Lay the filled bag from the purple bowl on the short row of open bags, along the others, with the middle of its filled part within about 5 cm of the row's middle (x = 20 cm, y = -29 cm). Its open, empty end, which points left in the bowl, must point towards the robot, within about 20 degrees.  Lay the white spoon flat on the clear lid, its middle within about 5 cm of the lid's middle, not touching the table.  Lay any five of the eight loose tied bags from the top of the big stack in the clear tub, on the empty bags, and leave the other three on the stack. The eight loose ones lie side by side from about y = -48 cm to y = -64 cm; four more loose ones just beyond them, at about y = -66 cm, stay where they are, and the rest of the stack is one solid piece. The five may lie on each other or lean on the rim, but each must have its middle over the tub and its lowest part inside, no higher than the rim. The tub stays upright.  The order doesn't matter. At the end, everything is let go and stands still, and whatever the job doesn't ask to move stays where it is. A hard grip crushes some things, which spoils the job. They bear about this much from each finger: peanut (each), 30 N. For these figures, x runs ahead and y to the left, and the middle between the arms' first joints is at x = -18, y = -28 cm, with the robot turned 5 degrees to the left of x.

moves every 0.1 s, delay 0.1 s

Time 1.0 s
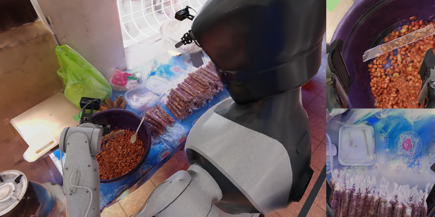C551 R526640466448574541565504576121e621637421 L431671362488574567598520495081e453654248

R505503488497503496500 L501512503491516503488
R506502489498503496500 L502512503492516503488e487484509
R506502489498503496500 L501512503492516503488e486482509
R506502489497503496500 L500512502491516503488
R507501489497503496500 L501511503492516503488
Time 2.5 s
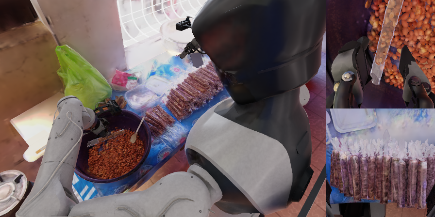C551 R534646450470589533577502563121e627613420 L437689367518594528555514418035e437619271

R501500496 L494502497496506504500e502464517
R501500496500500498500 L494502497496504503500
R502501495499501498500e500488498 L498504500496506502500
R502500494499501498500 L499505501496508502500
R502499495499501498500 L498505500496508502500
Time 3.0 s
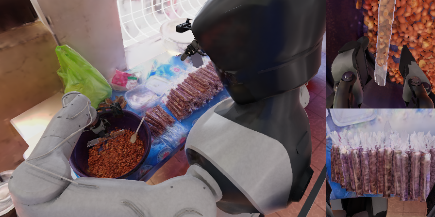C551 R535646447474591532579501562121e627610420 L436692367517597520543511410035e439602281

R501500496 L498504499496505502500
R500500498 L498501499498502502500
Re501494498
Re501494498
hold
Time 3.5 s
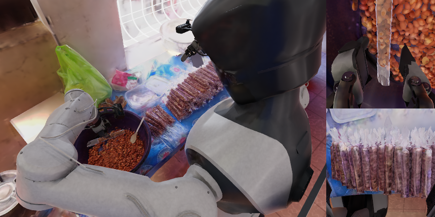C551 R535646447475592531579501561121e627608419 L436692366516597516539509408035e441597286

hold
hold
hold
hold
hold
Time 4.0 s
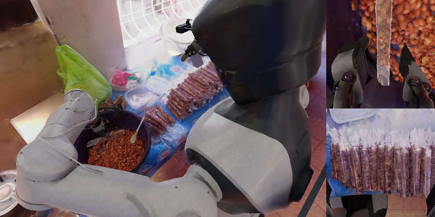C551 R535646446475592531579501561121e627607419 L436692366516597516539509408035e441597286

hold
hold
L502504503495501498500
L504508505491501496500
L500513504493501500500
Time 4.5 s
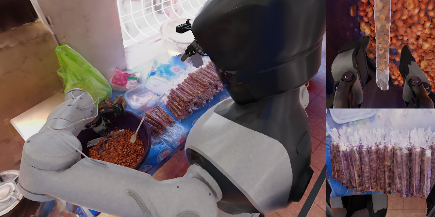C551 R535646446475592531579501561121e627607419 L438694368521597510538502408035e443595292

L498518501497500502500e511496524
L502518500e508498517
L501513498
L500510500
L502512501
